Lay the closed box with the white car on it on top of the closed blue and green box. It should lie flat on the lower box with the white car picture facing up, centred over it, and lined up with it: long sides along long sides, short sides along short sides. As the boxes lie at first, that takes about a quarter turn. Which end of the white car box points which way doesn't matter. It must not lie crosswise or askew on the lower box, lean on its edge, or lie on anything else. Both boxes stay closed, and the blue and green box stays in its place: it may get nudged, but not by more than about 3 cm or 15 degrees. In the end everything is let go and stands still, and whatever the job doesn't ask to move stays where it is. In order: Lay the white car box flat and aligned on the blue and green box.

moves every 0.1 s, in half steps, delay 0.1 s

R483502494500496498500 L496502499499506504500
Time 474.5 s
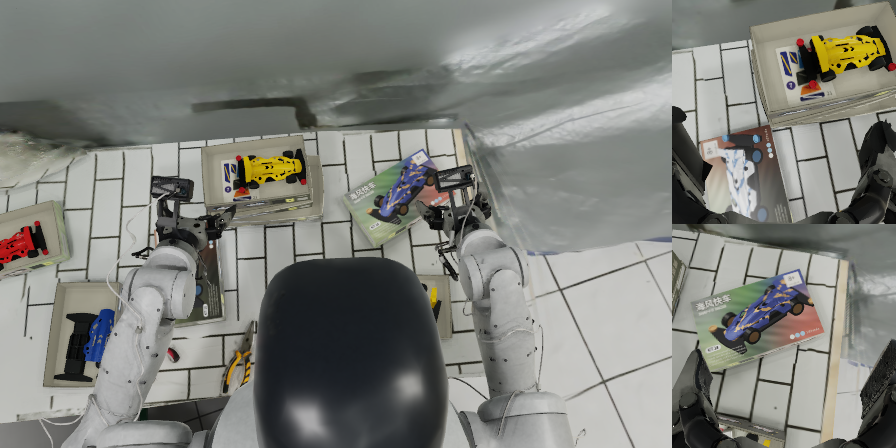C572 R547777351483560578597496525121e574773229 L426771342506558581600498493120e395758220

R466502488503490497500 L492504500497514505500
R437504479504482493500 L482508500493522511500
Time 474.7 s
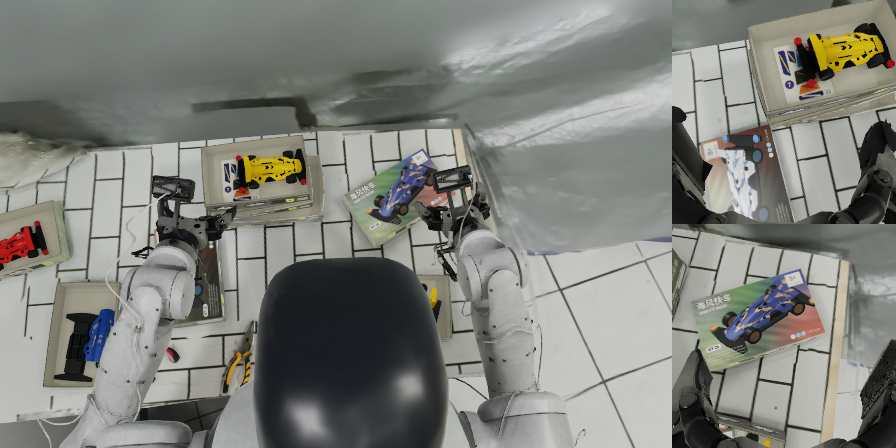C572 R545778350482560578596495526121e574773229 L427772342509559580599499490120e394758220

R420508472504480491500 L475510501493526515500
R395510464507474489500 L469516501492534519500
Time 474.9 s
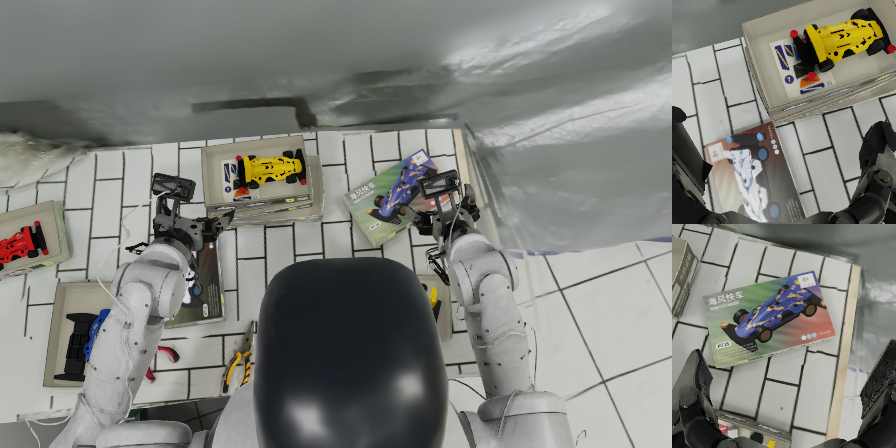C572 R539778348479559578594492532121e574773228 L426773342514562578598503480120e390755220

R380512458507468489500 L465520500491540521500
R371516454507466489500 L460524503491540523500
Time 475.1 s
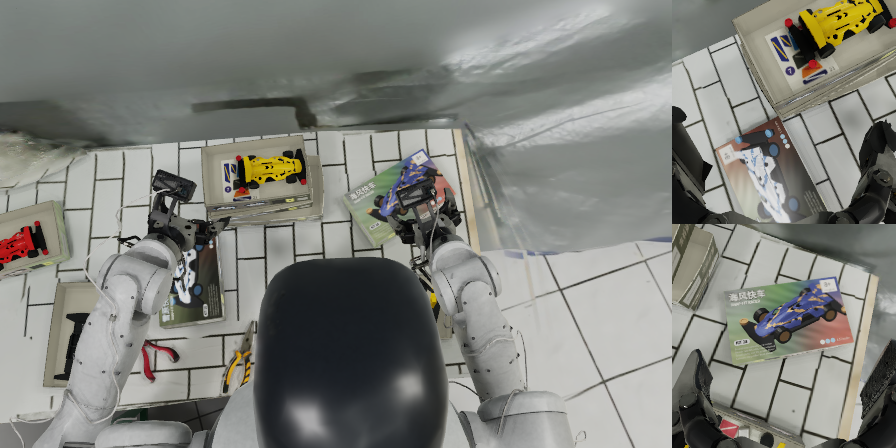C572 R528779345474558577591487540121e573773227 L424775341521565573594508467120e386752221

R375516455507468487500 L462526504491538523500
R373520455505468487500 L465530502491540521500
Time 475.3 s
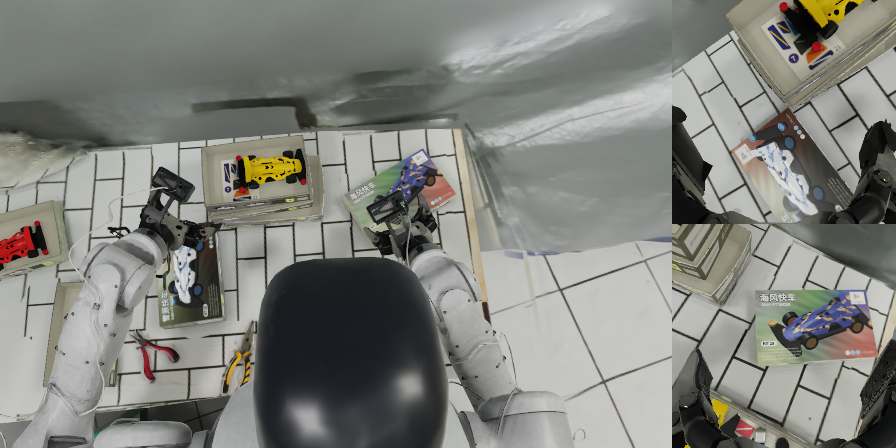C572 R516780340468557576585482549121e573773227 L420777341526569567587514453120e381748223

R372518457507468489500 L465534500489540520500
R372518457507468489500 L465536500489540520500
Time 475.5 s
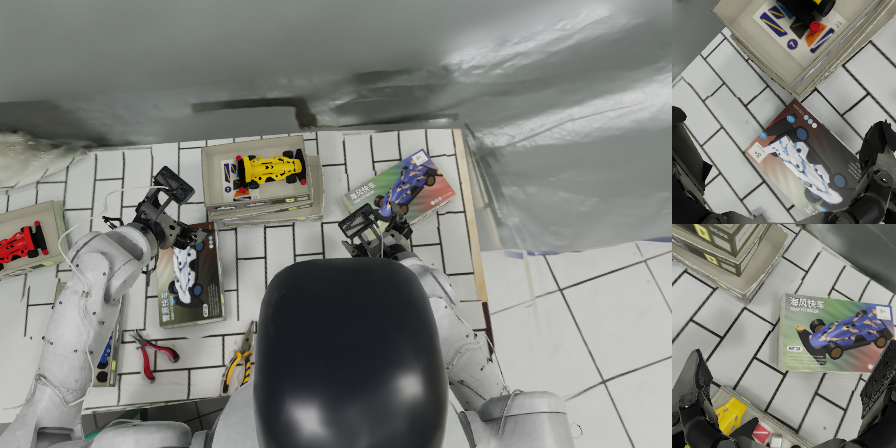C572 R504782336463557573578477558121e571773228 L417780341530573561578518439120e378744226

R374520457507468487500 L467536501489540520500
R374520457507468487500 L465538500489540520500
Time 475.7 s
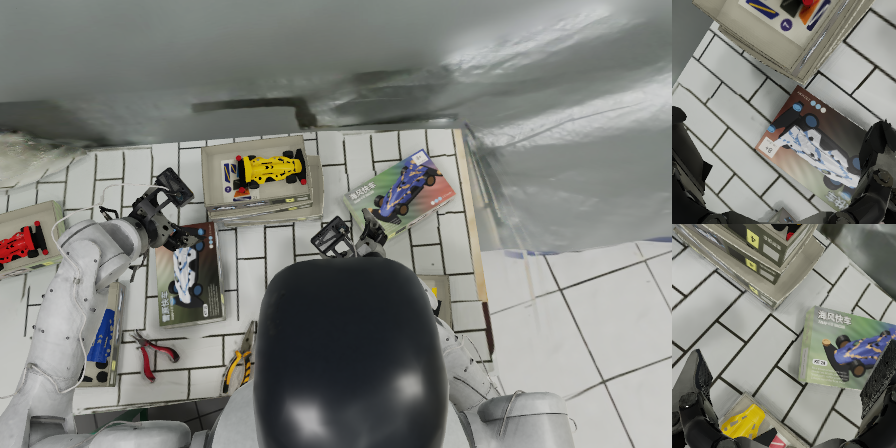C572 R491785331458557570570472565121e569774230 L415784341534578553566521428120e376741230

R374522457507468487500 L467540503491540521500
R374522457507468487500 L469542503491540521500e490470551
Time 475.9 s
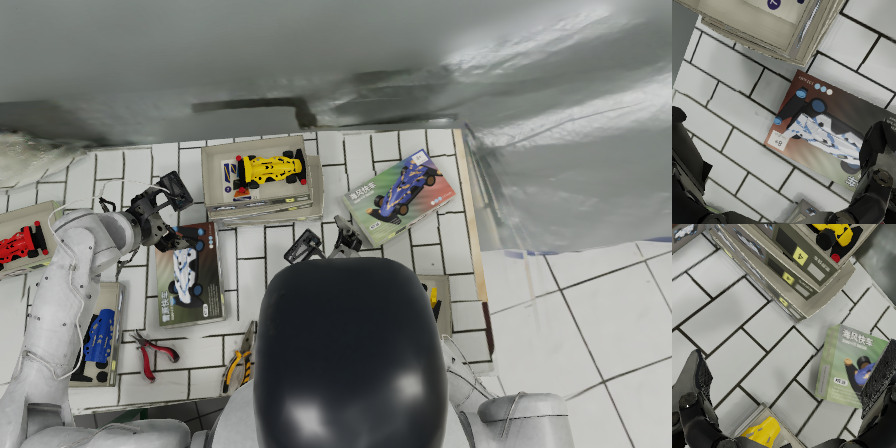C572 R479787327453558567561467572121e565775233 L411788341535582545552522418120e375739234

R376524457509468488500 L471542502489542520500e470428561
R378526460509468488500 L465544500486544524500
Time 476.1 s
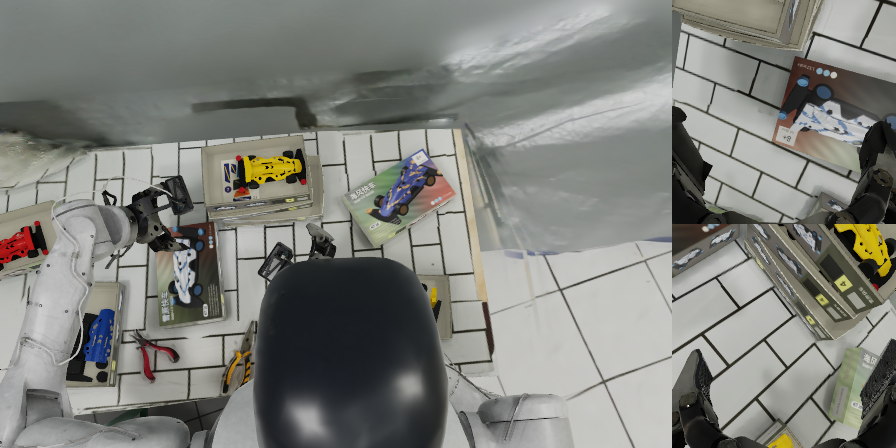C572 R467789323449558563552462577121e561775236 L410793341536586537538523410120e374735239

R380528458507468487500 L457546498488544526500
R384526461507466487500 L458548497488546526500
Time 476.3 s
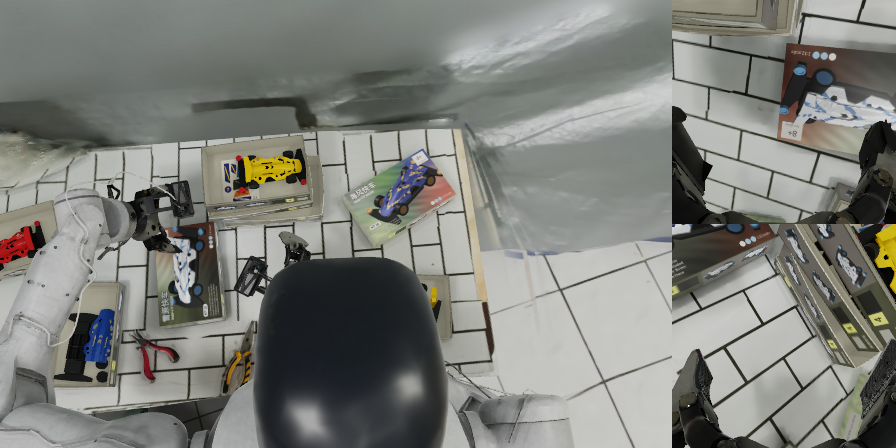C572 R455792318444559559541458581121e556775240 L408797341535589529523522405120e371726246

R386528462509466488500 L452550495486550527500e514408593
R393530465509468486500 L449550497485552529500e528428595
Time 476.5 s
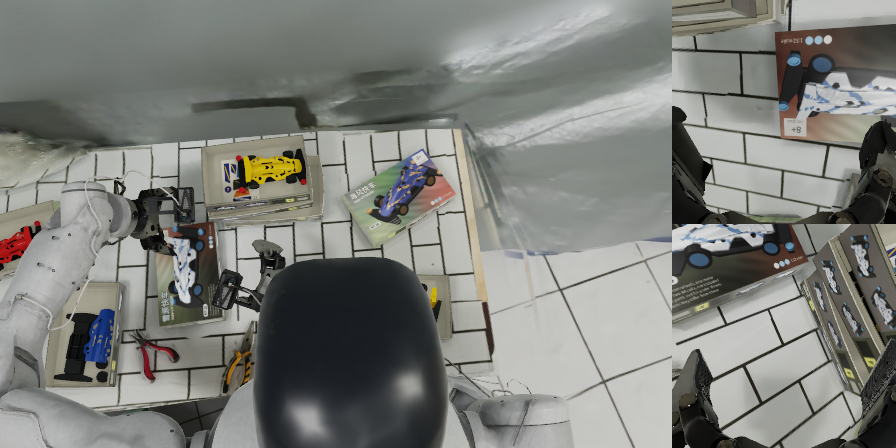C572 R443795314440560553529454584121e550775244 L406802340533592521508519402120e371719253

R397532464507468485500 L449548499487554532500e539452589
R403530468509468486500 L454542502489550530500
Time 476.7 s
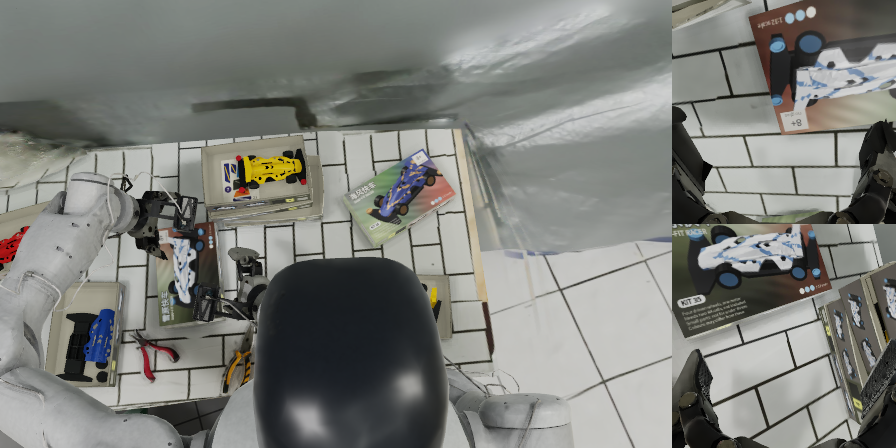C572 R433799310438562548517451585121e545773248 L402807339527596511488515402120e374713262

R408532471509468486500 L469538503488544524500
R425528477507472487500 L479532501489536520500
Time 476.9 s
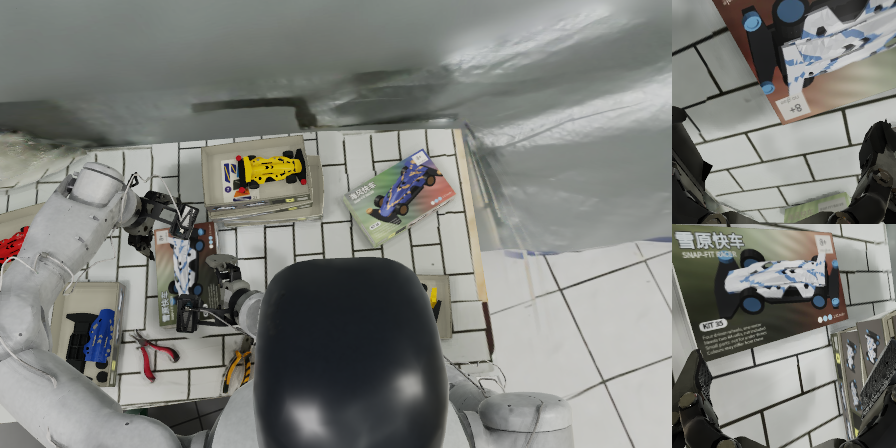C572 R423802307435563543505448585121e539771252 L398811339519598503469509405120e378711269

R442522483507476489500 L481526502492530517500
R456518488505488495500 L485522501496518509500e528490531
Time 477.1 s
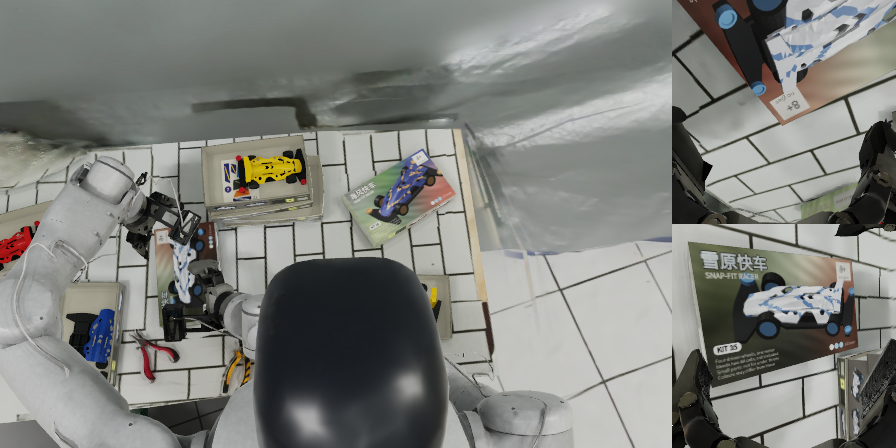C572 R416805304434565538495446584121e534769255 L397815339512599498457503410120e382711274

R463516490 L487518501499506504500e518492520
R479510491 L485508501
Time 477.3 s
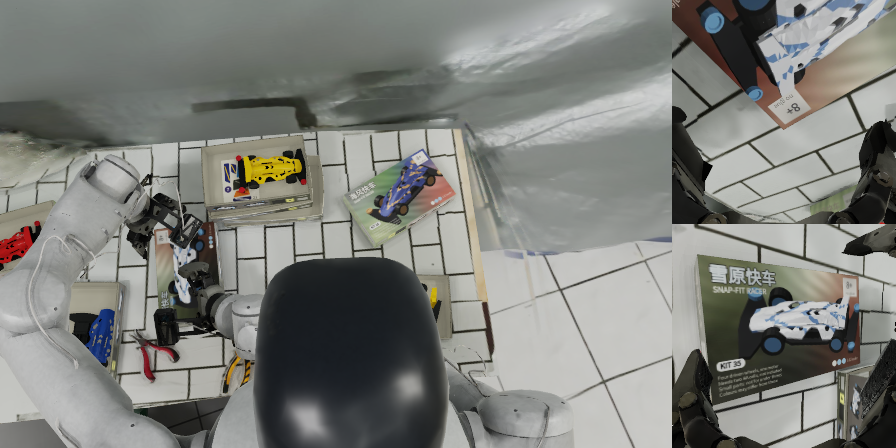C572 R412807303434565537491445583121e531767256 L396817339511599496453501412120e385710276

R493504496e495494511 L492502500
Re501496513
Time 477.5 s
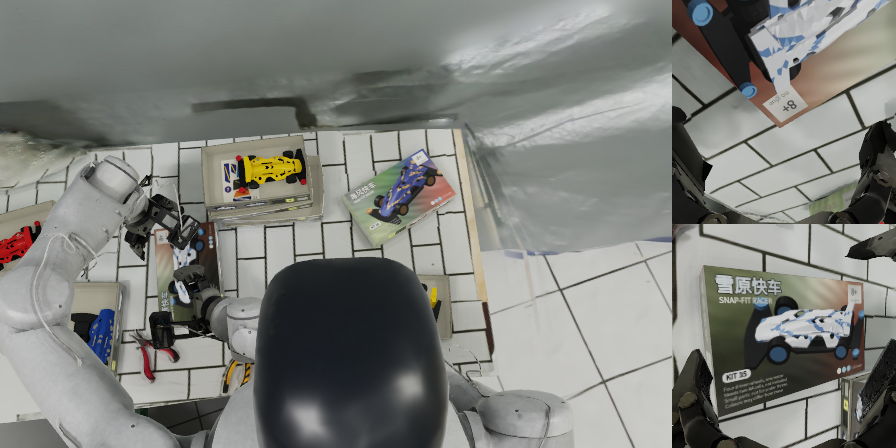C572 R410807302434565536491445583121e529767256 L395817339510599496453501412120e385710277

R502500502
R503502503
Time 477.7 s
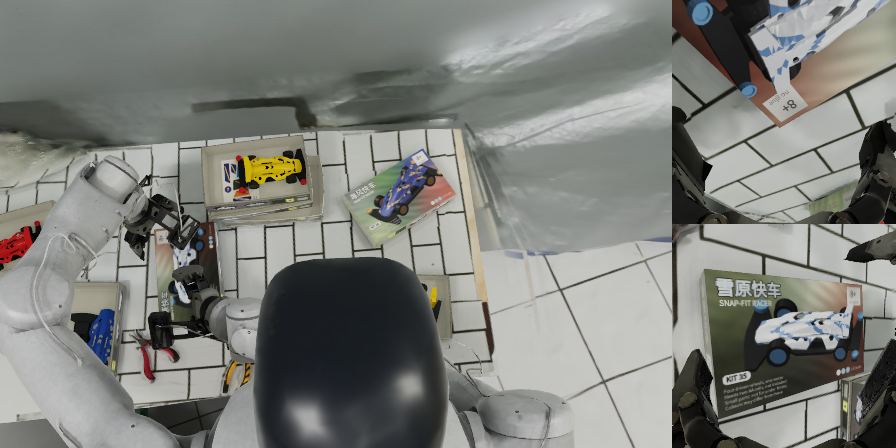C572 R410807302433565536491445583121e529766257 L395817339510599496453501412120e385710277

hold
hold
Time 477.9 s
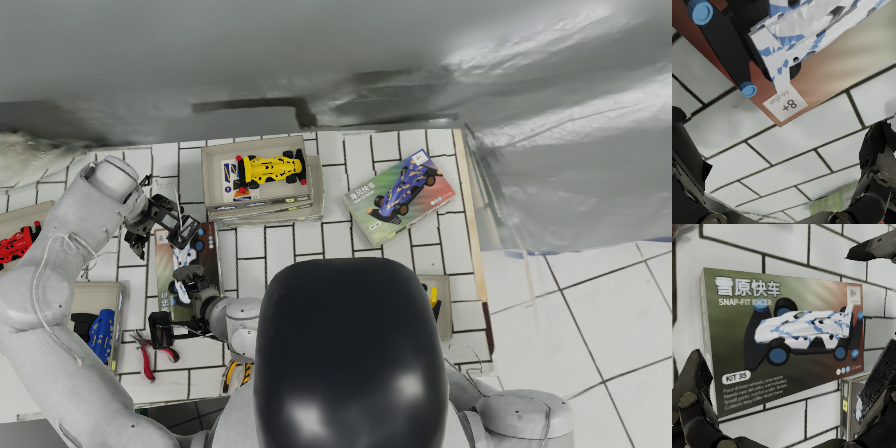C572 R410807302434565537491445583121e529766257 L395817339510599496453501412120e385710277

hold
hold
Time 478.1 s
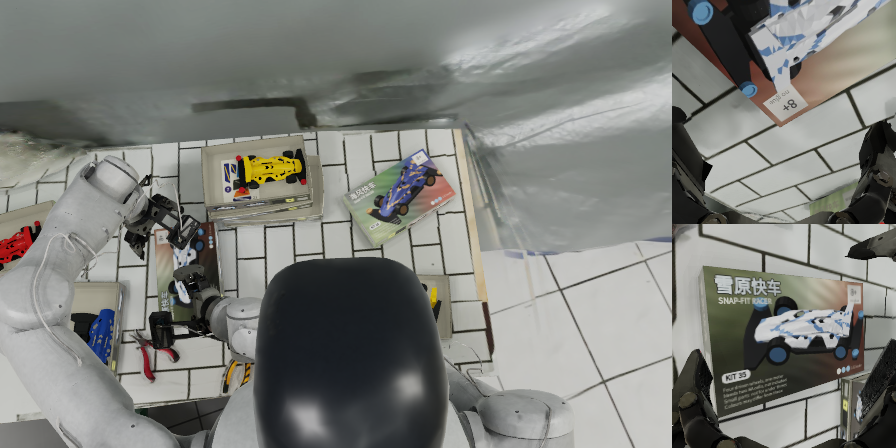C572 R410808302434565537491445583121e529766257 L395817339509599496453501412120e385710277

R500516500 L498516500
R498532500 L498532500500498500500
R500550500 L499550494
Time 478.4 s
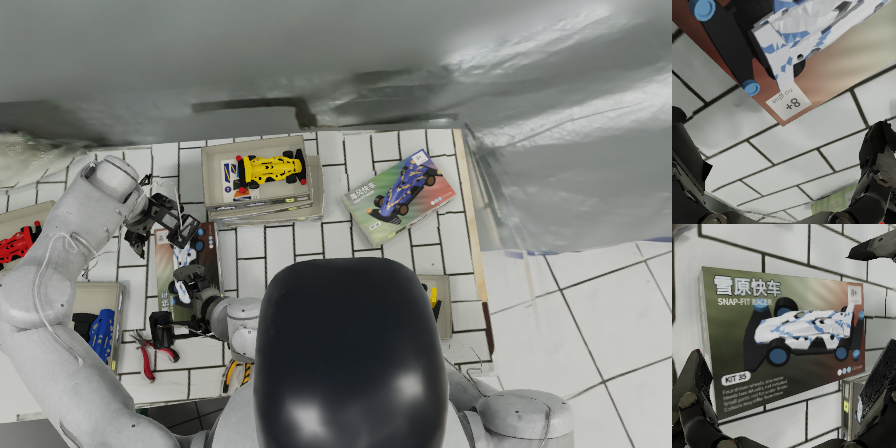C572 R410809303433565537491445583121e529766257 L395819340509600497453502412120e386711278

R500554500 L499558494
R500544500 L501546494498500500493
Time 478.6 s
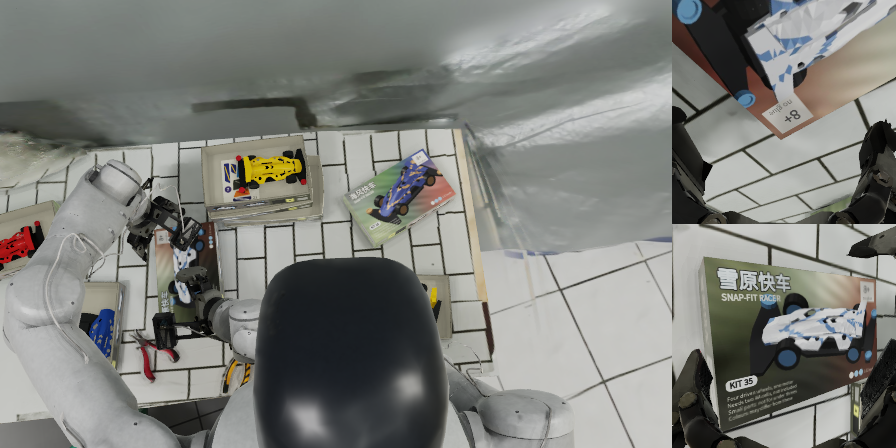C572 R410814303433565537491445583121e529766257 L394824340509600497453502412120e388714279

R500532502 L501534494498500500493
R496514507e494492517 L499520496498500500478
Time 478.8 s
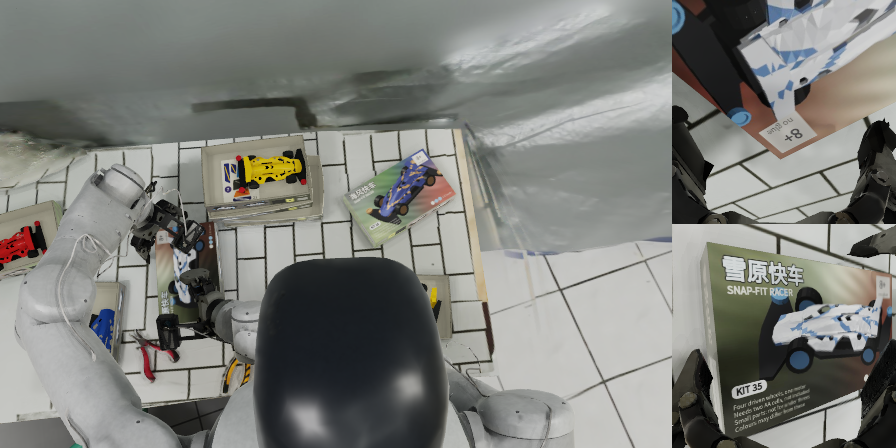C572 R410819303434565537491445583121e528766257 L395828340510599497453501412117e390717279

R495506513e494490519 L497512493498500500482
R496498516 L497504495500500500471e505492505
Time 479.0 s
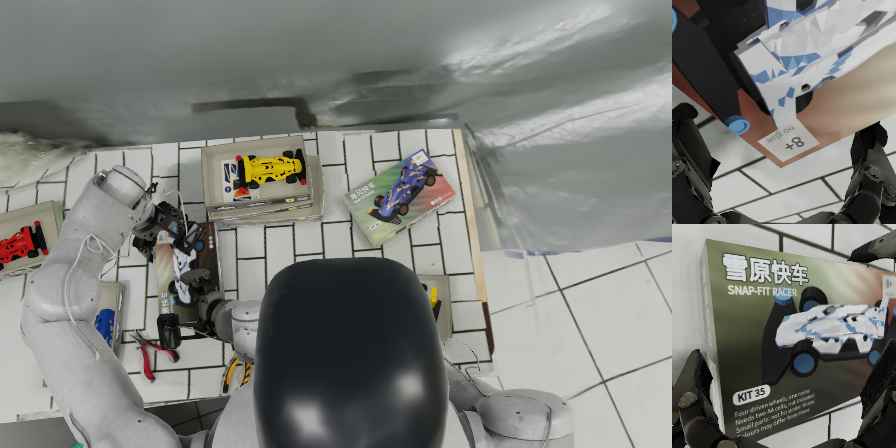C572 R410820304434565536491445583121e528765259 L395829340510599496453501412104e391718280

R497500512 L497504495500500500480e503490505
R498498510 L494502490498500502470
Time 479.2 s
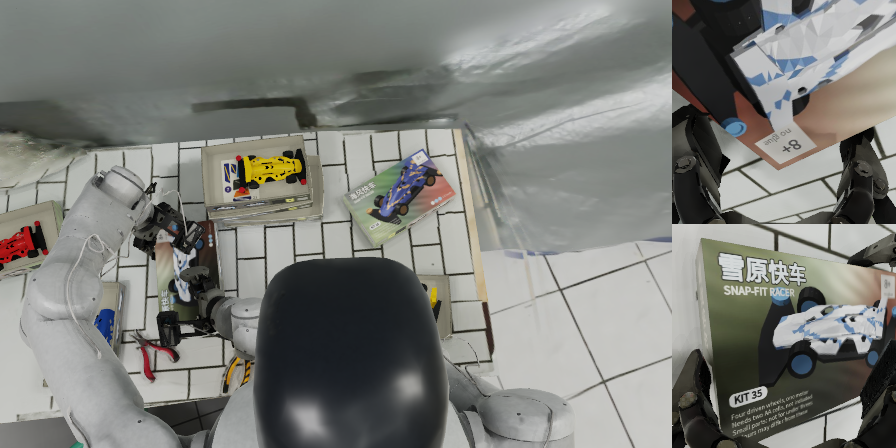C572 R410820304434565536491445583121e527765260 L394829340510599497454502411088e392718280

R499498512 L501504488498500502478
R500496510 L501506488498500500485
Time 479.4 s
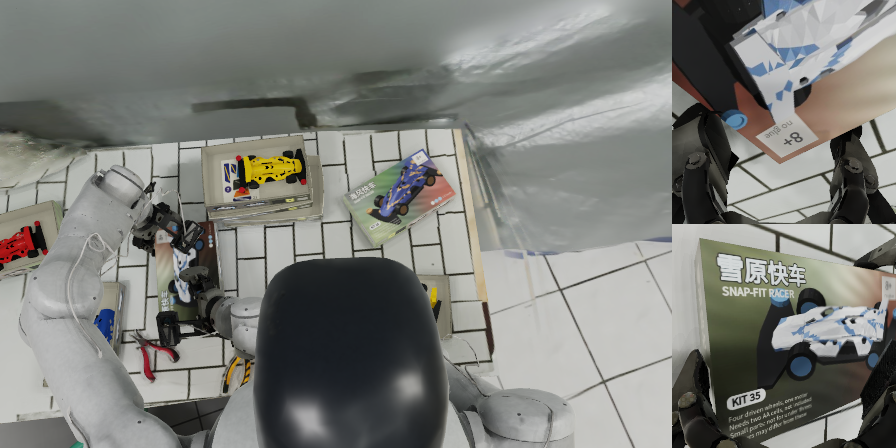C572 R409820304434566536490445583122e527765260 L393829340509600498453502412074e392717280

R501496513 L507506487497500497492
R504488511 L506500485497498497494
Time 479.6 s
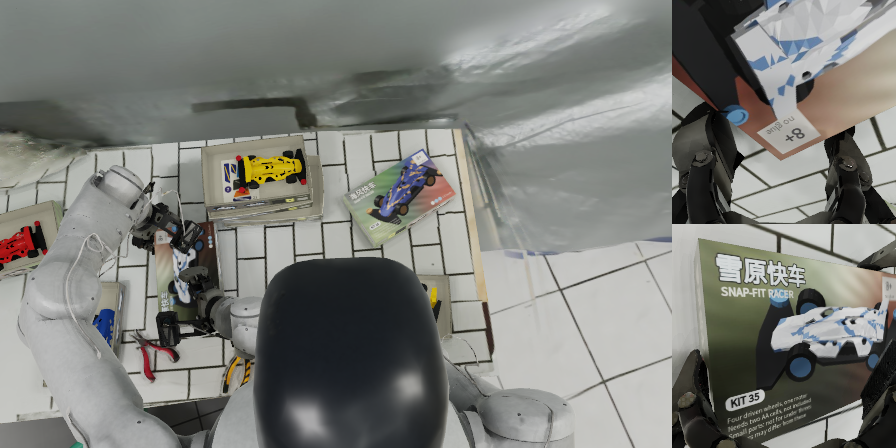C572 R409820304433566535490445583122e527764260 L393829340508600498453502412068e391717280

R506482512 L502494482497494497494
R508464510 L499476475497490497495
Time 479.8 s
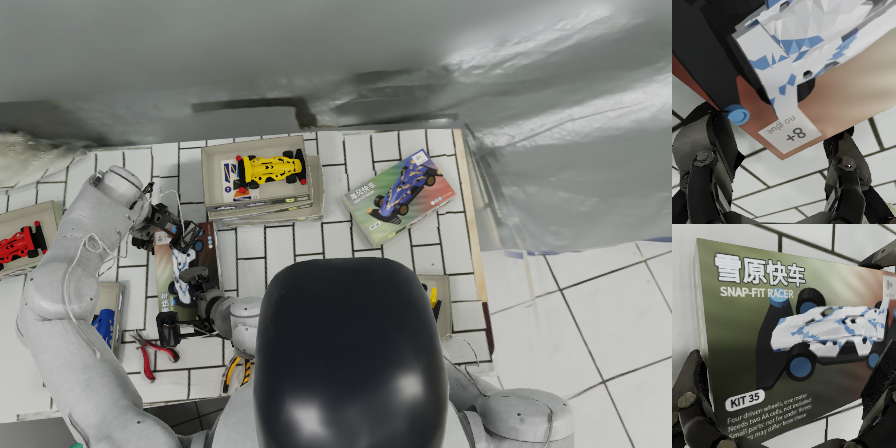C572 R410820304434566535490445583122e527765260 L392828340509600498454502411067e390716280

R513452507e523504516 L496464470497486497505
R519440506e531506517 L497454467497480497500
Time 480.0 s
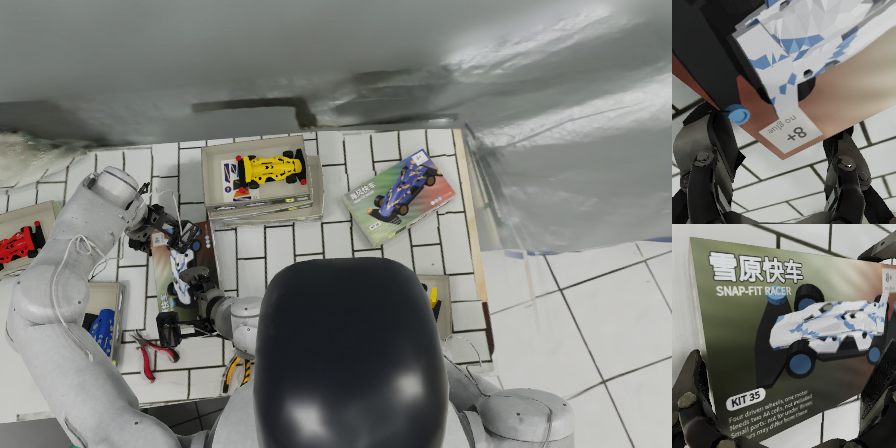C572 R411817303434567535490446583122e529765260 L391825338509600498458502409066e387714278

R523434507 L500448465498478498500e456448467
R519442506 L505456468498482498500e467450472
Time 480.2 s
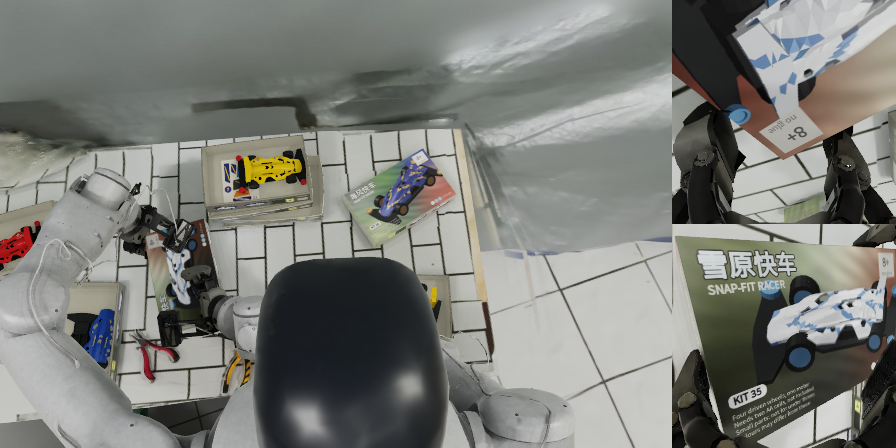C572 R413812303434567535490446583122e532766262 L390820336509600499466502406066e383710274

R517452506 L503466468497486497500
R511472507 L505484477497492497500
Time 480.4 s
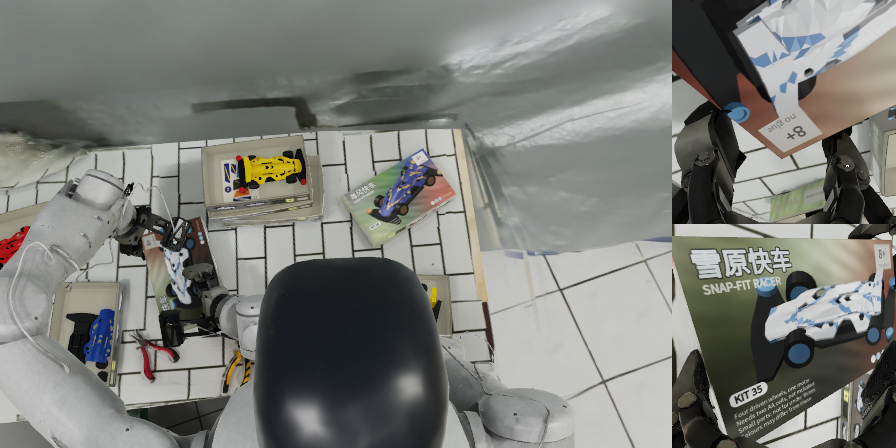C572 R415807303434566536490445583122e535767262 L390816334509600500471502404065e379705272

R504486509 L507496485
R500492510 L510502490
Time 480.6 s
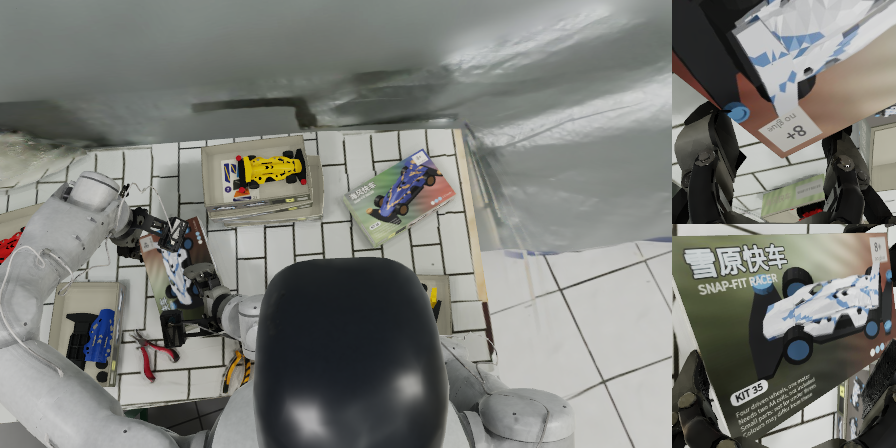C572 R416806303434566536490445583122e536767262 L389814333509600500474502404065e378704270

R500492508 L510504490
R500492508 L510504490
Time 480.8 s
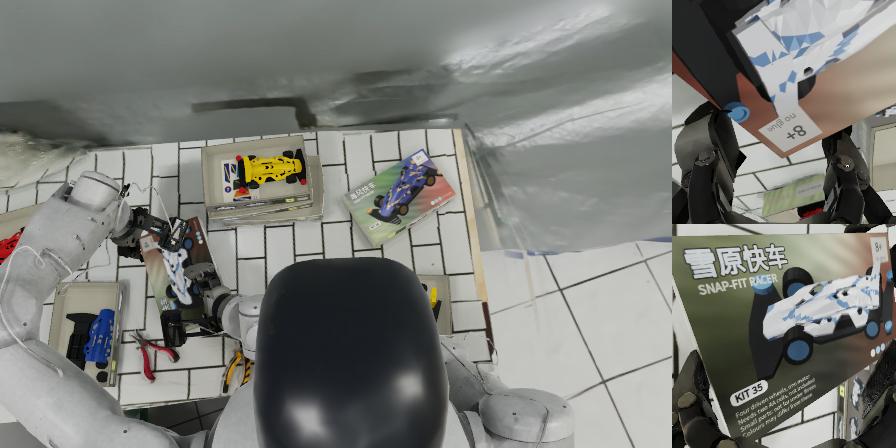C572 R416806303434566536490445583122e536767262 L389814333509600500473502404065e378704270

R500492508 L509504490
R500494510 L509504490
R500494508 L509504490
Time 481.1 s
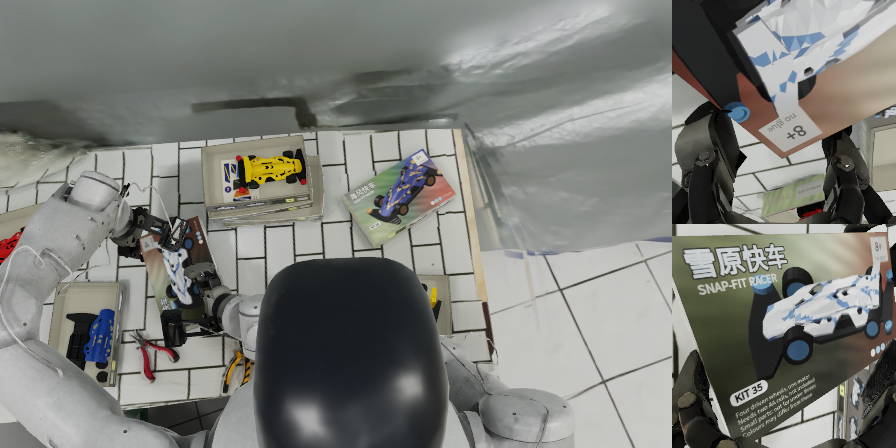C572 R416806303434566536490445583122e536767262 L389814333509600500474502404064e378704270

R500494508 L509504490
R498494508 L509504490
R498494508 L507504489
R498494508 L507504489
R498492508 L507504489
R498492508 L507504489
R507482506 L508494481497494497500
R517472506 L508484475497488497500
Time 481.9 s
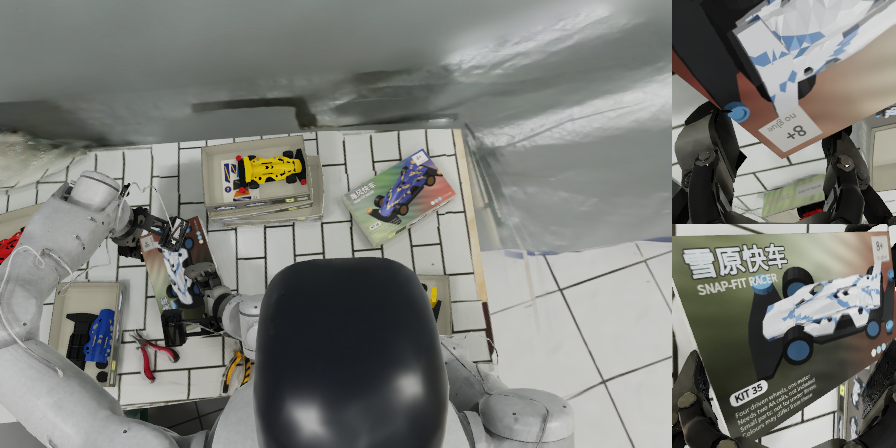C572 R417806303434566536490445583122e537767262 L389814332509600500474502403064e377704269

R533460508 L514472466497480497500
R545454508502504502500 L521466462497474497500e475466466
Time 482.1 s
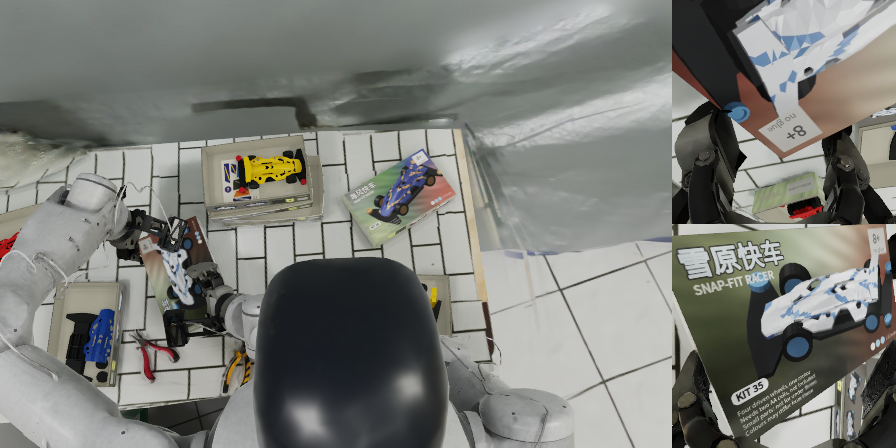C572 R419803303434566536490445583122e539768262 L389812330509600500480502402064e376702267

R564452508501506504500 L535462453499468496500e474460459
R578452510501506504500 L541464446499464496500
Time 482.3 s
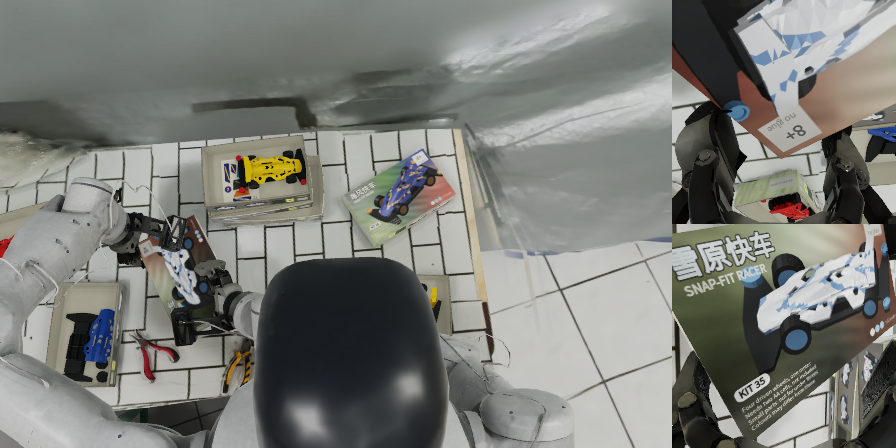C572 R424799303435566537491445583122e543769262 L391808327510600501491502400064e373700263

R593460517501506504500 L554472443497462495500
R598466522503508505500 L563476447497462495500
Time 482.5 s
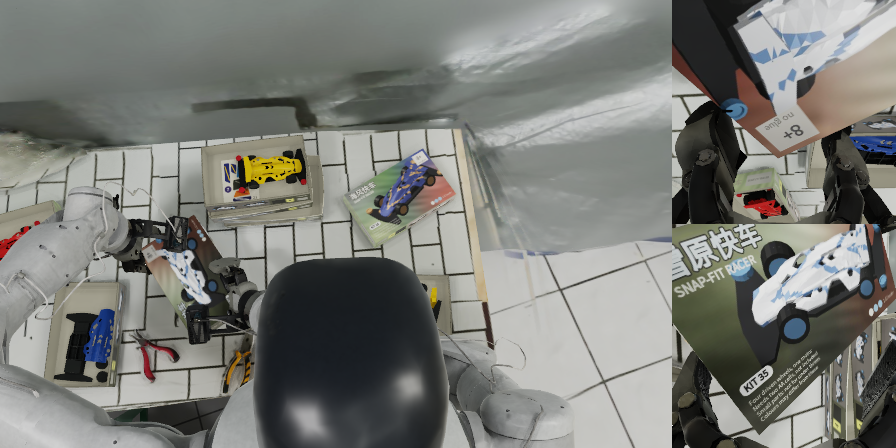C572 R433795304435566538493445583122e551770261 L394804323510599503506502400064e370697258

R605474526503508505500 L576482447497462493500
R608476529503508505500 L584486447497462493500
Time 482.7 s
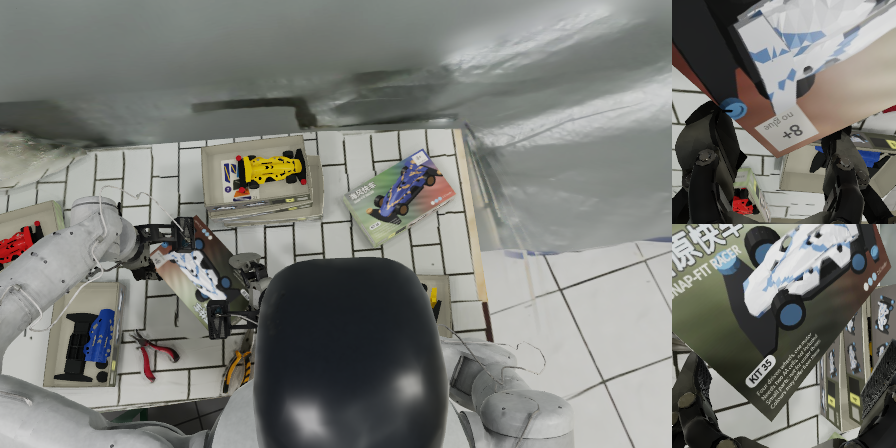C572 R443793306435565540495444583122e560771260 L400802319510599504520502402064e368695255

R611482534503508505500 L595490454497464493500
R613484536503508505500 L602494458497466493500
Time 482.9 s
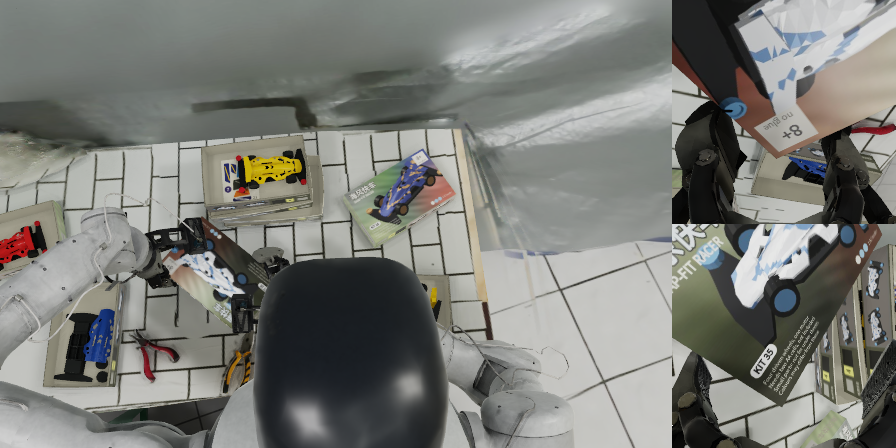C572 R454791309435564542498443582122e570770258 L407801315511599506535502406064e368695253

R614488540502508502500 L608496465497468493506
R613490542502506502500 L612498468497470493500
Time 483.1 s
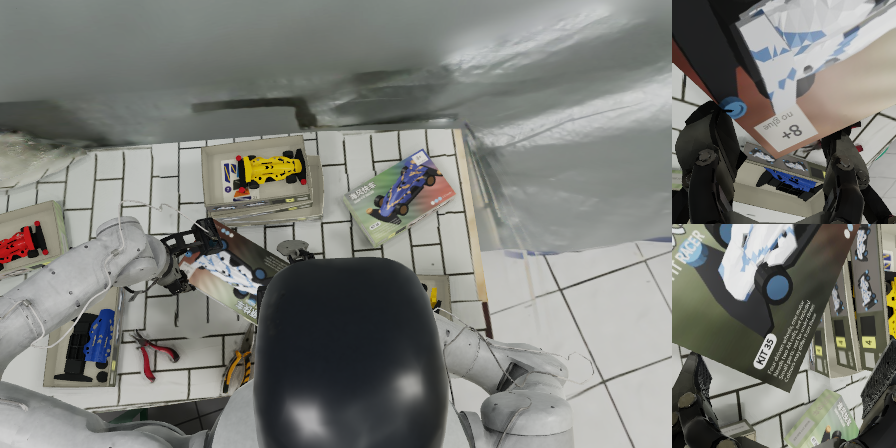C572 R466791313436563545501443582122e580767256 L416800312511599508547502412063e368695253

R611492546503506505500 L614500475497472493500
R611496546503508505500 L618504478497474495500
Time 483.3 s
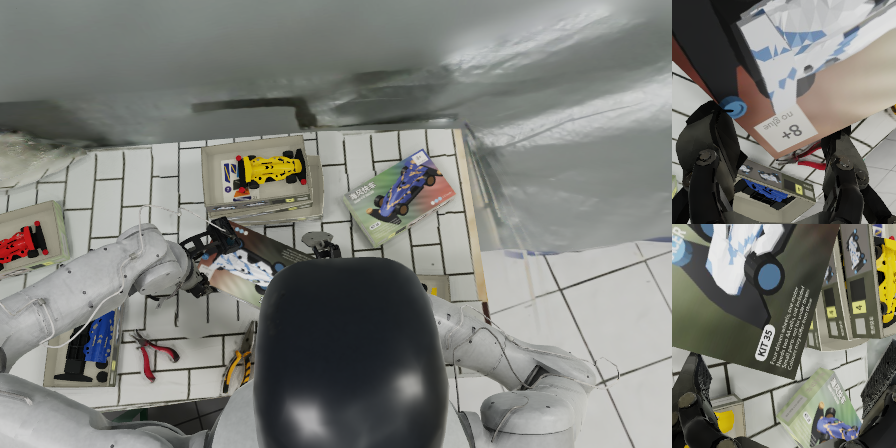C572 R478790318437562546503442582122e589763255 L426800311512599510558502418063e370696257

R610498548501508504500 L619504482497474495500
R606498547501506504500 L621506482497474495500e543540563
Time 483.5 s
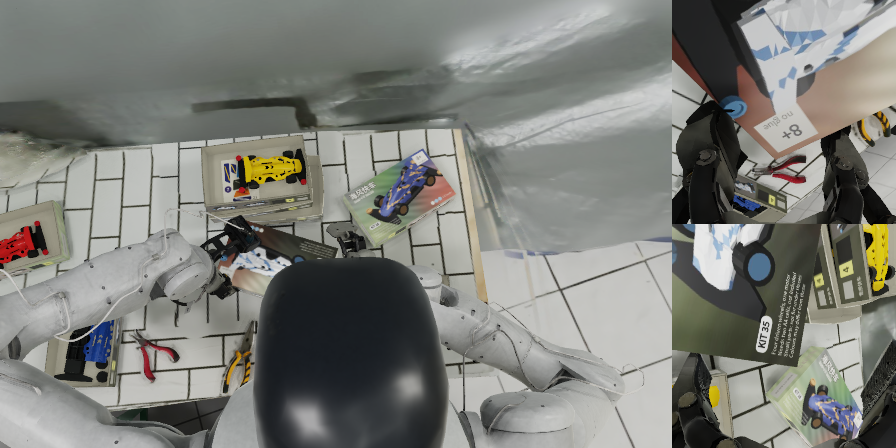C572 R489790323438561549506442581122e598758253 L437800310512599512566501425063e373697263

R605500551501506504500e557452474 L623506489499474494500e551550563
R605504553502506502500e549454476 L627508490499474494500
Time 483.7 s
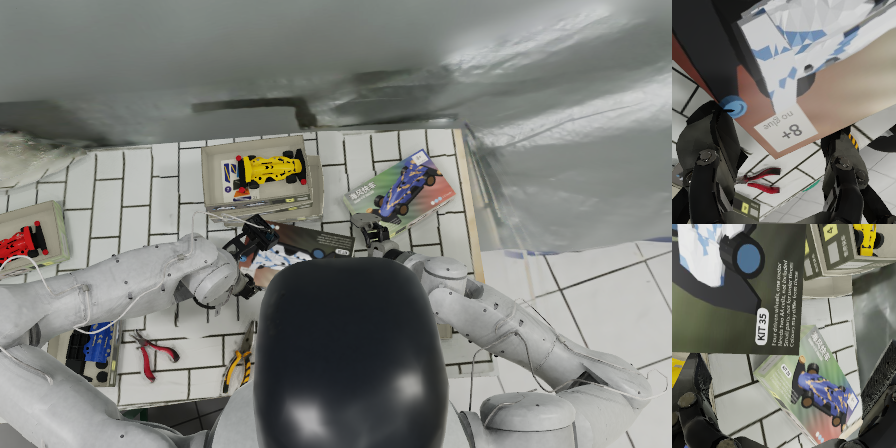C572 R500790328438560551508441580122e605753251 L448800310511598514574501433062e378701270

R602508556501506504500 L626508496499476496500
R598508557499506504500 L627510502499476496500
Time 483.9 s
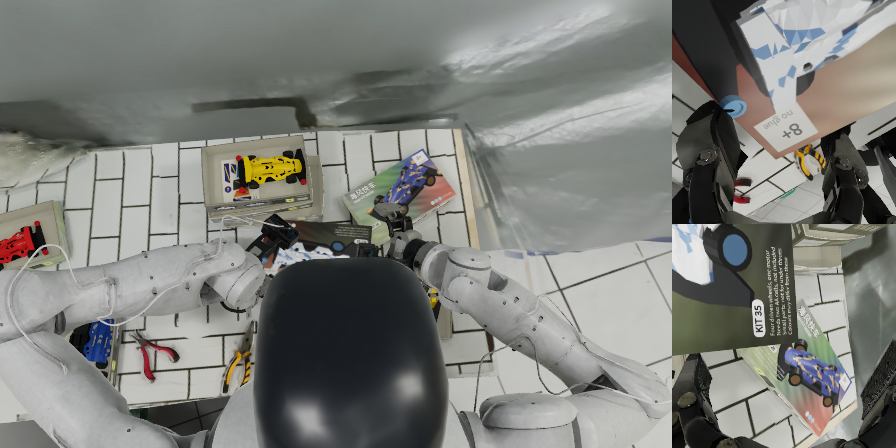C572 R512791334439559553511440579122e610748249 L459801310511598515581500441062e384706277

R593510562 L624510512501474496500
R587510567499502504500 L623512520501472496500e597568545
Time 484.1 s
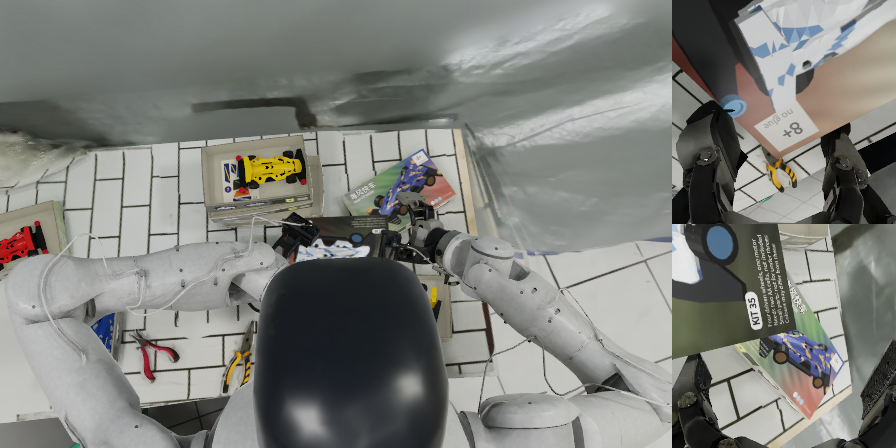C572 R522792341440559554513440579122e613744248 L471803311510598516586500449062e393711283

R581510578501502504500 L616514532501474496506e599566535
R574516582501502504500 L612516538499474496500
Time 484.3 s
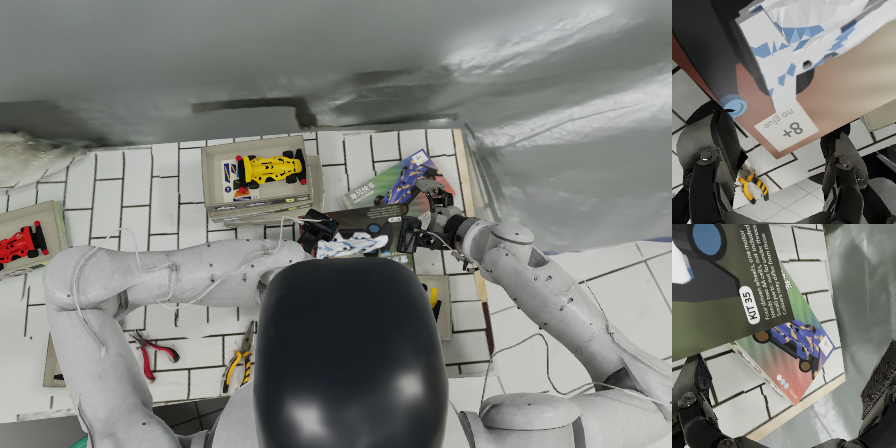C572 R532793348441559555514440579122e614742250 L482804314509598518591500458062e403717287

R559516593 L599518551498474498500
R547520599 L591520562500474500500
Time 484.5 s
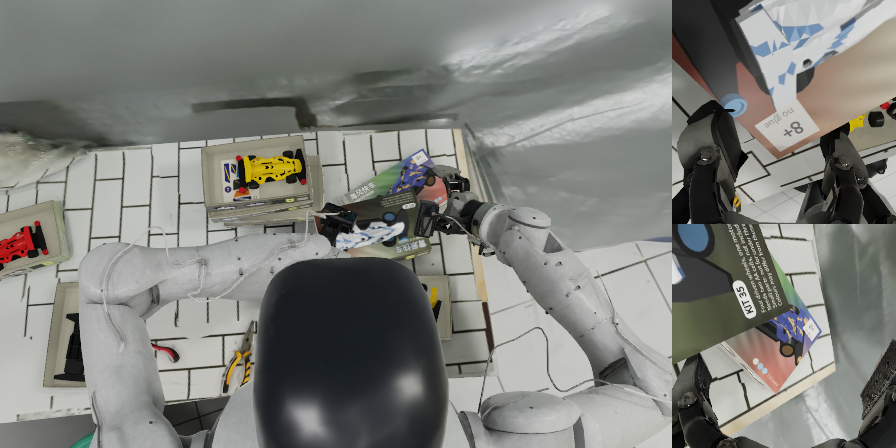C572 R541795358441558556515439578122e612743253 L493806318508598518594498467061e413721290

R536522603 L577522577502476502500e617472529
R531524606 L567520595507478506500
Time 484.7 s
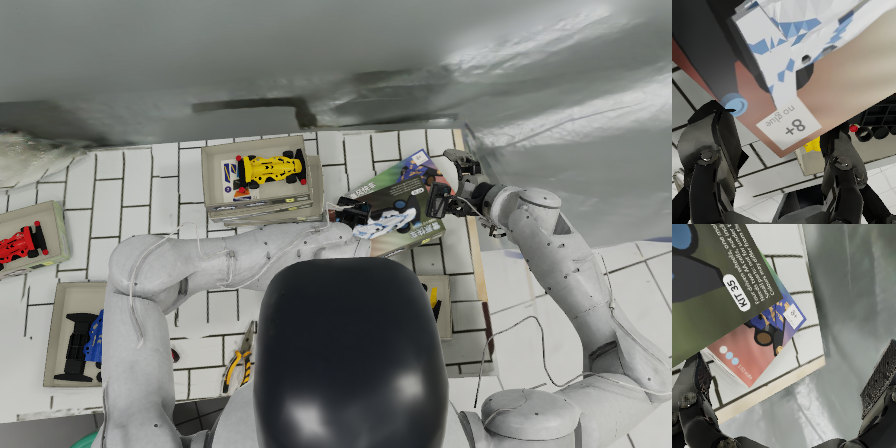C572 R547797368441558557515439578122e609745259 L502808322508598517597496475061e424721293

R518524590 L553522584504480501500
R507522576 L543520563500484500500
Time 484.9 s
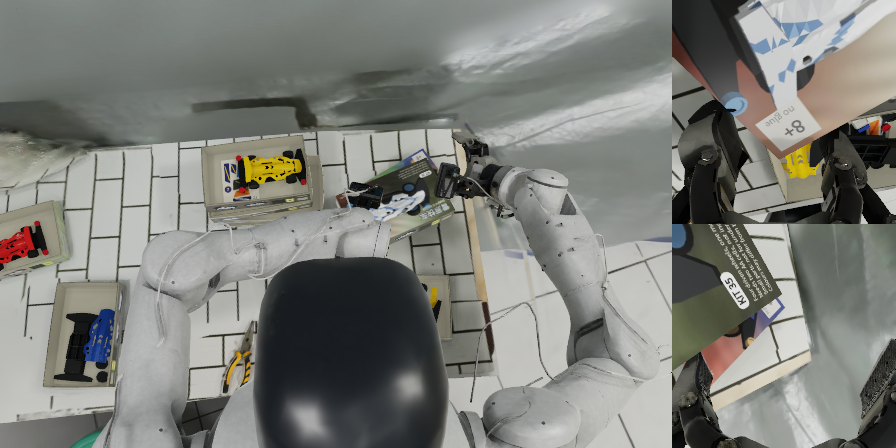C572 R551799379441557557516439578121e603746267 L508810332505598519598498482060e434720294

R499518551 L531516546500488500500
R494514536 L523510534500492500500
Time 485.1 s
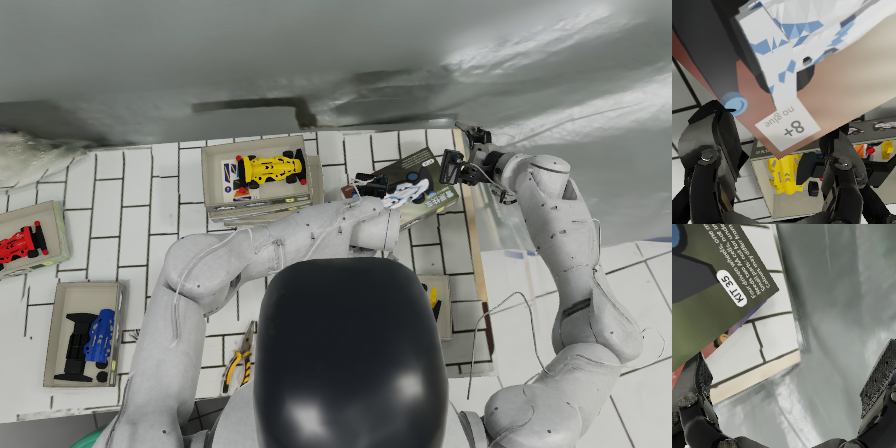C572 R554801386441557557516439578121e598745274 L512813337505598520599498487060e441722293

R488518518 L512514519
R484522509 L507518514502496500500
